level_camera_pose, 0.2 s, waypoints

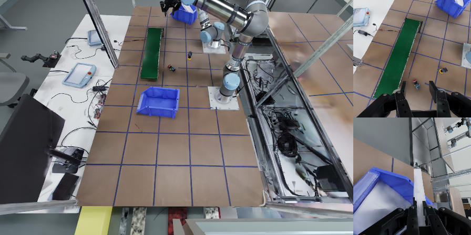R 72 803 2114, 70 56 44, 63 -78 -1, 12. L -32 516 1106, -13 90 42, 95 0 30, 50. Camera 1019, 3 88 48, 100 -4 0
R518701778570556544563422499012 L492629526487590542595500530050

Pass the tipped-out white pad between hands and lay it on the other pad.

R518705778575549544558419490000 L492629526487590542595500530051
